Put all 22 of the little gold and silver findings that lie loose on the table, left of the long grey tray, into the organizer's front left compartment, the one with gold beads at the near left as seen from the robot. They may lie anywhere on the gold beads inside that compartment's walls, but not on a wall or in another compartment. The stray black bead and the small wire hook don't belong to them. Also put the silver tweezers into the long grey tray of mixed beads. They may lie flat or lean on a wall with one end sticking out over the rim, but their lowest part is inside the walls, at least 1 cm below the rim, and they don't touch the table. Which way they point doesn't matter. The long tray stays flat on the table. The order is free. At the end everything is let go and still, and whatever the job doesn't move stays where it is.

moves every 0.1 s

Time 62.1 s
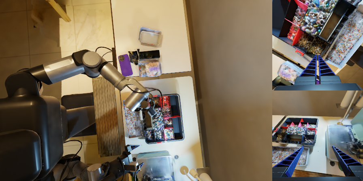C588 R508723161578559518522501402104e403716144 L514743238523596485422509438009e447670283

L513526486496492497500
L505518498499496499500
L501506500
hold
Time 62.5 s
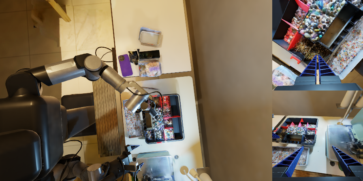C588 R508723161578559518522501402104e403716144 L516749235525596484426509434009e447673280

hold
L501499501500500500513
L501499501500500500513
L498492504500500500508
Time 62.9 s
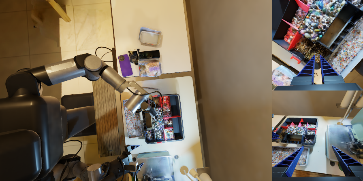C588 R508723161578559518522501402104e403716144 L516748236525596484426509434020e447673281

L495485506
L487479515501492503500
L480477524502485507500
L475484535502480509500
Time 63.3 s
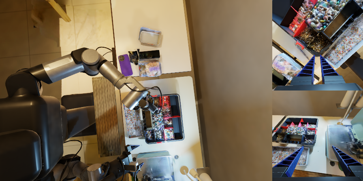C588 R508723161578559518522501402104e403716144 L510741244520597490437505423020e445670287

L472493541502477510500
L472513541503476511500
L475527537502476511500
L481538527502478511500
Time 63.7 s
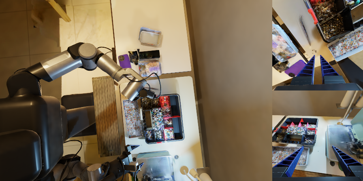C588 R508723161578559518522501402104e403716144 L499747260507600498467501406020e442671293

L488541519502480510500
L493533507501489506500
L496525505501496503500
L499513501
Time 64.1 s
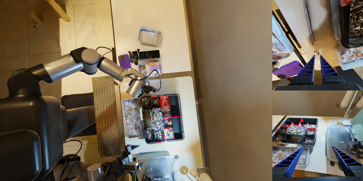C588 R508723161578559518522501402104e403716144 L497758263500600500480500402020e442675289

L499505500
hold
hold
hold
L500503500
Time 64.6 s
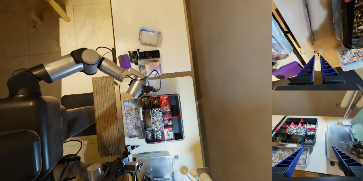C588 R508723161578559518522501402104e403716144 L497759263500600500480500402020e443676288

L499505500
L499506500
L499506500
L499505500
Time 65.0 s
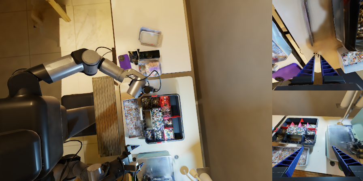C588 R508723161578559518522501402104e403716144 L497761263500600500480500402020e442677288

L499504500
L499502500500499500489
L499501500500499500489
L499501500500500500493
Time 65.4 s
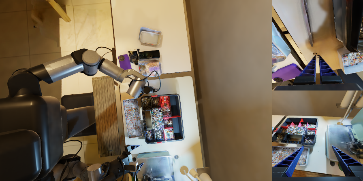C588 R508723161578559518522501402104e403716144 L497762263500600500481500402012e442677288

hold
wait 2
L500492501
L500483501
L501467499
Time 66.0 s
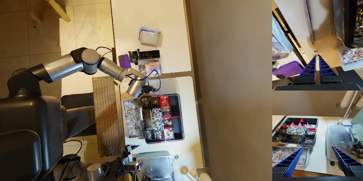C588 R508723161578559518522501402104e403716144 L496757264499600500481500402012e442675289

L502455498
L503470498
L502490498
hold
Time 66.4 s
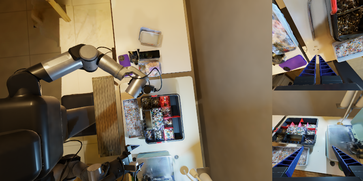C588 R508723161578559518522501402104e403716144 L497748263500600500480500402012e443671292

hold
hold
L504492494498499498500
L508485488497499496500
L518480475495500492500
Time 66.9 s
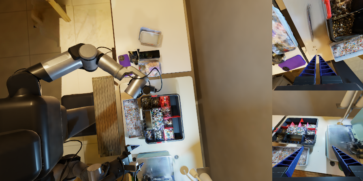C588 R508723161578559518522501402104e403716144 L499745260504600497482498402012e443671291

L525479465493501489500
L531486456492501488500
L533493452492500487500
L530506456492500488500
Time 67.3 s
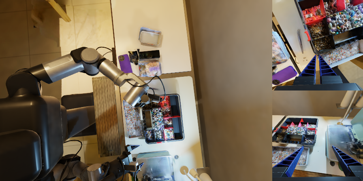C588 R508723161578559518522501402104e403716144 L512740242522597486480491402012e445671287

L527516462493500489500
L517522477496499495500
L508523488
L504513498
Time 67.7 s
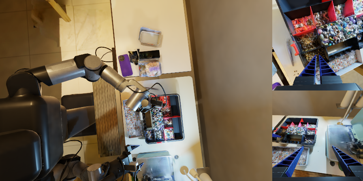C588 R508723161578559518522501402104e403716144 L518748233528594482480487403012e446675280

L501504500
hold
hold
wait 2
L501499500500500499509
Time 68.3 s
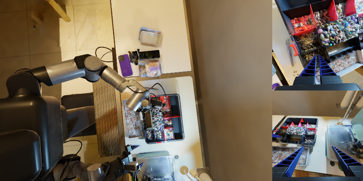C588 R508723161578559518522501402104e403716144 L518749234528594482480487403013e446675280

L500499499500500499509
L496493503500500500506
L493486507
L487479518502500503500
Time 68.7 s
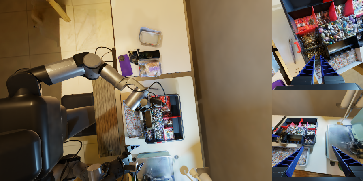C588 R508723161578559518522501402104e403716144 L516745236527595483480488403020e445674284

L481477526504500506500
L477484539506500508500
L474493545506500510500
L474512547507499511500
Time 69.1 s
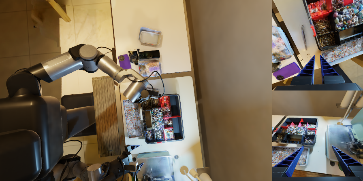C588 R508723161578559518522501402104e403716144 L506740253515598491481493402020e444671291

L477525543507499511500
L481537531507499511500
L488541521506499510500
L493535509503500506500
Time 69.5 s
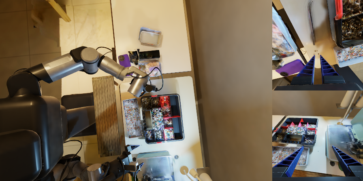C588 R508723161578559518522501402104e403716144 L500754264501600499482499402020e443673289

L498526506
L499513502
L498505500
hold
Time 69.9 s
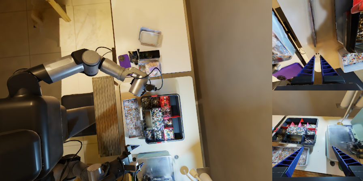C588 R508723161578559518522501402104e403716144 L499759264500600499483499402020e443675287

hold
L500503500501499500500
L500505500
L499506500
L499505501
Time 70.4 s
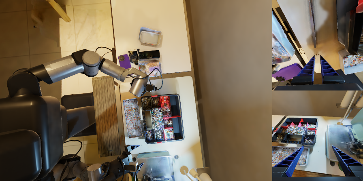C588 R508723161578559518522501402104e403716144 L499761265500600500484500401020e444676286

L499505500
L500504499
L500502500500500500488
L500501500500500500488
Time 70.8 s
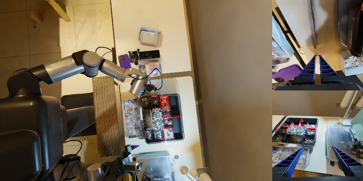C588 R508723161578559518522501402104e403716144 L499762265500600500484500401012e444676286

L499501500500500500493
hold
hold
hold
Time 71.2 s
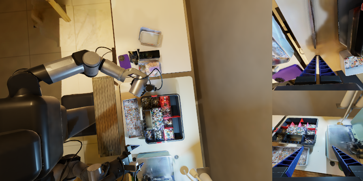C588 R508723161578559518522501402104e403716144 L499762265500600500483500401009e443676286

L500492500
L500484500
L502467500
L502455499
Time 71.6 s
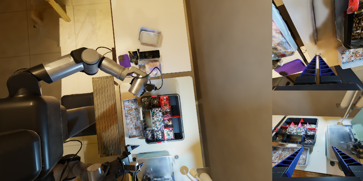C588 R508723161578559518522501402104e403716144 L499753265499600500484500401009e444674288

L503469498
L502489498
hold
hold
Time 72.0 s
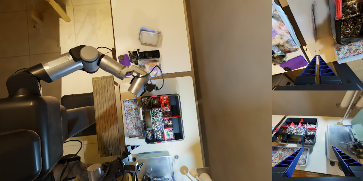C588 R508723161578559518522501402104e403716144 L499748265500600500484500401009e444671290

hold
L503492495499499498500
L507486490498499496500
L514481477496500494500
L520479468495499493500
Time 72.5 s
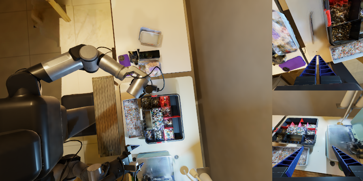C588 R508723161578559518522501402104e403716144 L503743259506600496485497401009e445670289

L525485458493499491500
L528492455493499490500
L525507460494499491500
L523517465494499492500
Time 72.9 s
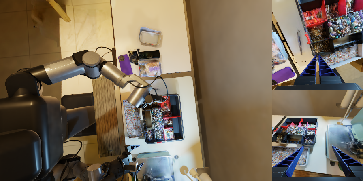C588 R508723161578559518522501402104e403716144 L514742241519597487486490402009e447671283

L513522481497499496500
L506522492
L502513498
L500504499
